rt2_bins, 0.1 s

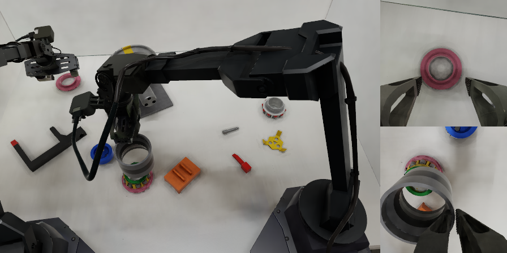R 264 87 152, 0 1 -100, 99 -12 0, 4. L 590 325 62, 45 4 -89, 6 -100 -1, 67. Camera -119 -3 715, 56 -8 -83, -15 -99 -1

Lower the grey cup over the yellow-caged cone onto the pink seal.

0 127 128 128 127 128 128 255 128 128 128 128 128 128 2
